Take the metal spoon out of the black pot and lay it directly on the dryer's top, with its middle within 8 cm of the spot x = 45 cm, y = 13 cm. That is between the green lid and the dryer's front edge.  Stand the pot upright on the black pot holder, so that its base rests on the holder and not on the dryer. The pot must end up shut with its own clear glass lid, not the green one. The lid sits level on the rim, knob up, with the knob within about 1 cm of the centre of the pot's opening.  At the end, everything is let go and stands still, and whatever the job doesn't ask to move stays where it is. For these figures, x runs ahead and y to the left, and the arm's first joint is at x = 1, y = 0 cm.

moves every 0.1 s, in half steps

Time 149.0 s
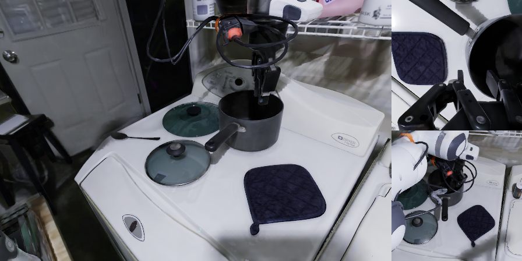C534 R536565368499600499498501600040e434476308

R497500507
R496498505
R495498503
R497498502
hold
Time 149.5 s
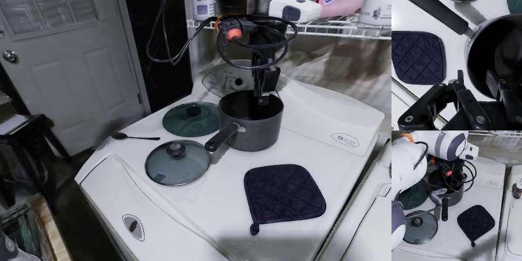C534 R536565369500600500497500600040e435477308

hold
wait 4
R498514497
R498530497
R497562495
R497592495
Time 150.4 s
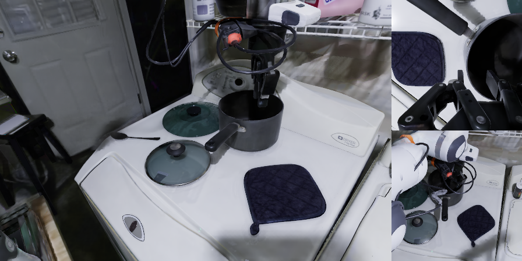C534 R536568369499600500497500600040e435477308

R496604493
R496602493
R496580493
R496560493
R497538495
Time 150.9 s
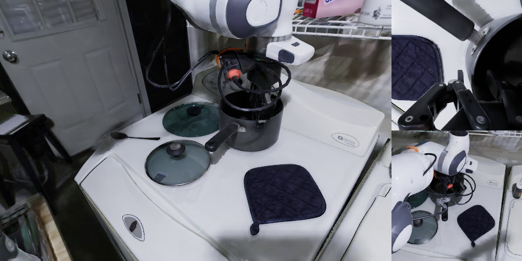C534 R536583369498600502498498600040e439479309

R498526494
R498516494
R498514494
R498512494
R498512494
R500510493
R500510493
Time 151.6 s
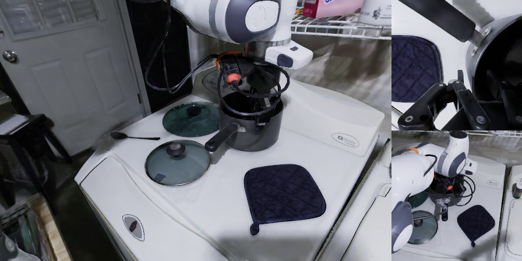C534 R535585369498600501497498600040e439480309

R498510494
R500506496
R499504498
hold
hold
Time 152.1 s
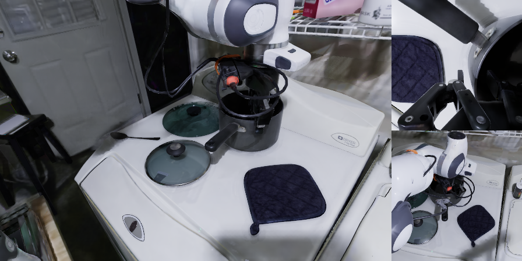C534 R535586368499600500497500600040e439480309

hold
hold
R500498500500500500460
R500498500500500500460
R500498500500500500464
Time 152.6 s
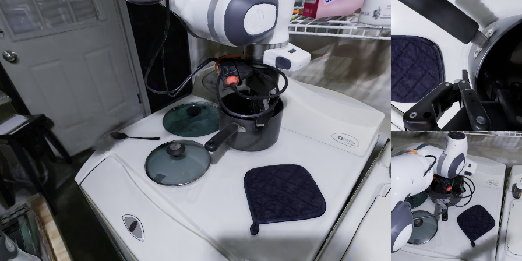C534 R535586368499600500498500600022e439480309

R500498500500500500474
R500498500500500500483
R500498500500500500493
R499498498500500500493
R499498498500500500493
R499484498
R499470498
R499452498
R499432498
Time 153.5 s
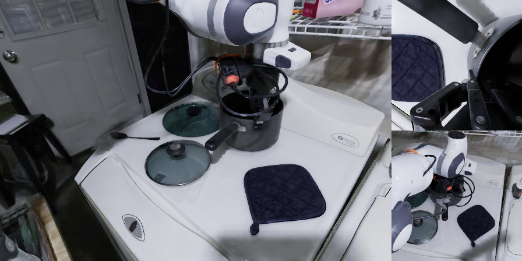C534 R535585368500600500498500600007e438479309

R499428498
R499424498
R498430501
R499438503
R499450491
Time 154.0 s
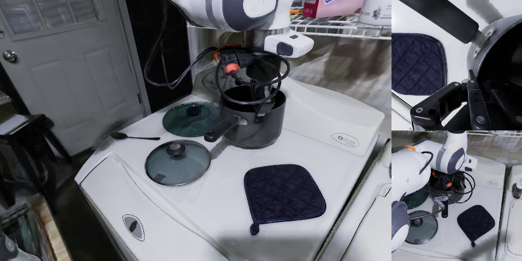C534 R536580367501600499498501600007e437478309

R502458480
R506462446
R510462418
R511462394503496505494
R508462381505496504494
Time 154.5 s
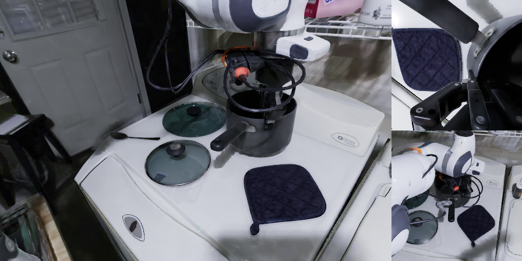C534 R540579355501600497500503600007e436477306

R503462380505494504494
R500464384507494503494
R499464390507494503494
R501466393508494502494
R503466396507494500494
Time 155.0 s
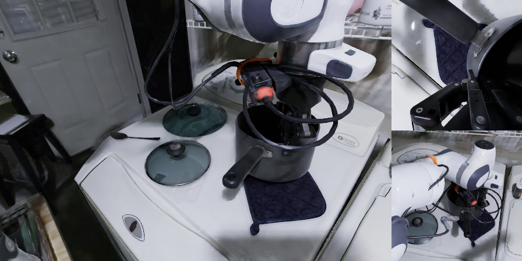C534 R543579331499600497500503600007e434475300

R506466397507494500494
R507474403509494499494
R507480410509494499494
R503498441509496499494
R501512471508496497494
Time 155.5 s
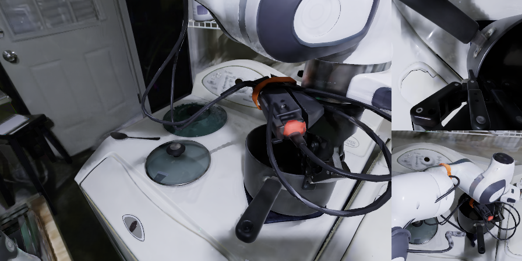C534 R545580312498600496500504600007e434475296

R499516498508494497494
R501518513508494497494
R502510515508494497494
R501514516509494499494
R500512514507494500494
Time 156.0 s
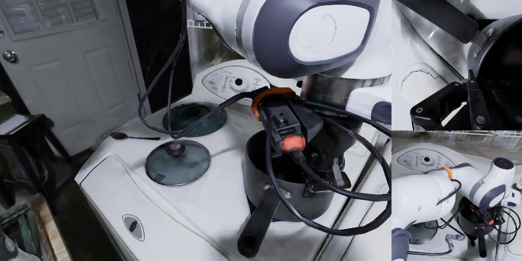C534 R545582311499600497499503600007e434475295

R500512514507496500494
R500510514507496500494
R500510514507496500494
R500510514507496500494
R500510514507496500494
R499508513506496501494
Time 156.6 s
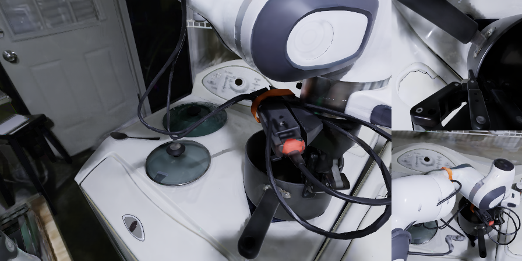C534 R545583311500600499499501600007e434475295

R498506508
R498504508
R499502506
R498502504
hold
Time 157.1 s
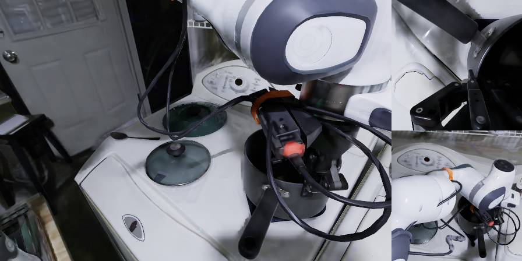C534 R545584312499600500498500600007e434475295

hold
hold
hold
hold
R499498498500500500534
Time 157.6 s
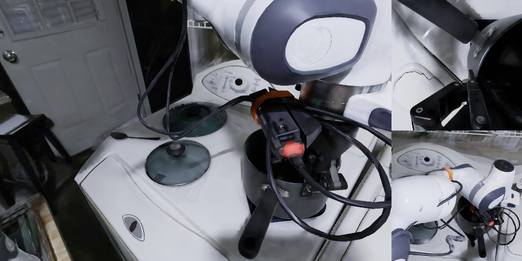C534 R545584313499600500497500600008e434475295

R499498498500500500534
R499498498500500500531
R501496494500500500522
R502482492499502498513
R502466492
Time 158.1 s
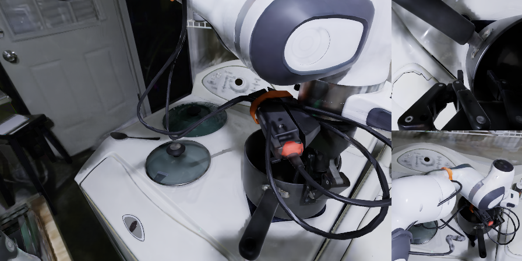C534 R544584313499600500497500600041e434475295

R501420494
R500376496
R461366525499498498540
R423372554500494496540
R380414583501490494540
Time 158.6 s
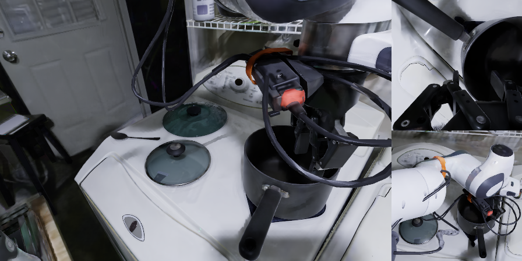C534 R542567317502600501495499600058e426471296

R350452599500486493535
R329480600499486491526
R328492599500488488517
R331494595501492483508
R334492593501494483500
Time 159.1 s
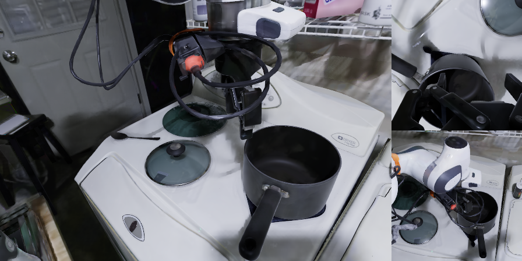C534 R515564339505600502483499599088e403464300

R337494591502494480500
R339496590502494480500
R351518582503496482500
R365540575502496485500
R397552553503500486500
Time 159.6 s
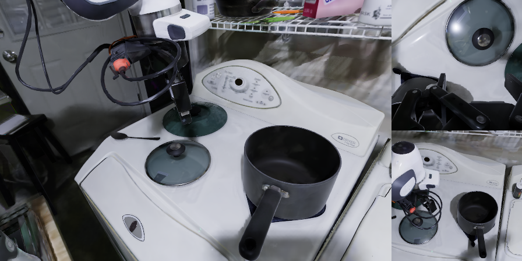C534 R487568358512599503475500597088e382463300

R426556537503502489500
R455544522504504491500
R472532515505506492500
R482516513504506495500
R489506512504506495500
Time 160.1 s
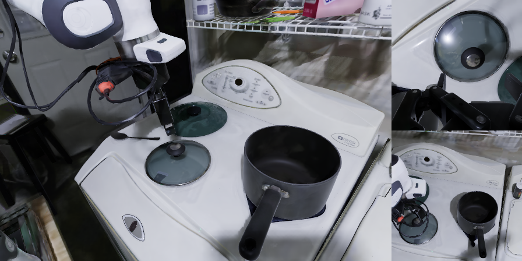C534 R479577361514599503473501596088e379464300

R493498511504506495500
R496496512504506495500
R496494509504506495500
R498492508504506495500
R498492508504506495500
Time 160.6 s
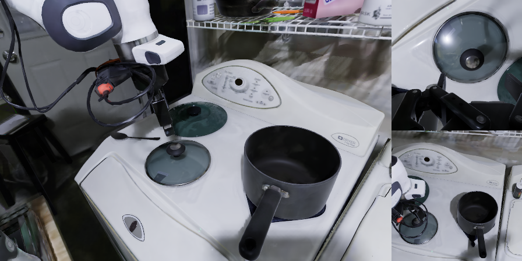C534 R479577362515599503473501596088e378464300

R498492508504506495500
R497492507502504496500
R497494502
R497494499
hold
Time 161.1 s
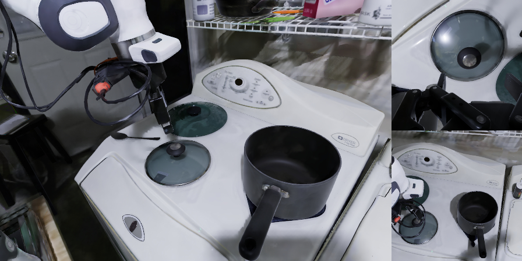C534 R478576363516599504475500597088e377464300

hold
hold
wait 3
R503514501
R504524502
R507552503
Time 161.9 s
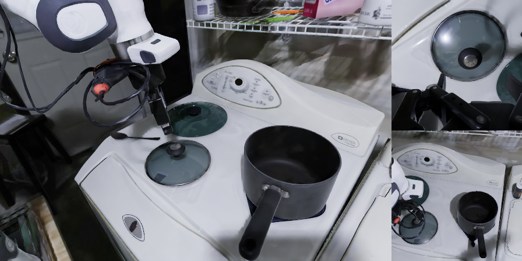C534 R478577362517598504476500597088e377464300

R509576506
R510592508
R511600507
R515588505
R515574505
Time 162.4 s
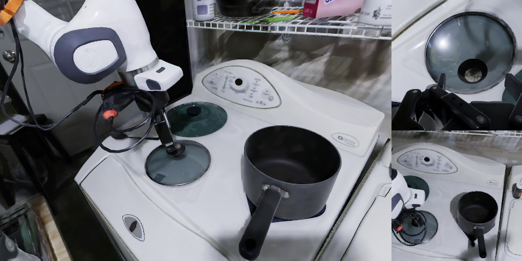C534 R478591363517598505476500597088e386463303

R516556507
R513542506
R513530506
R512522504
R511516503
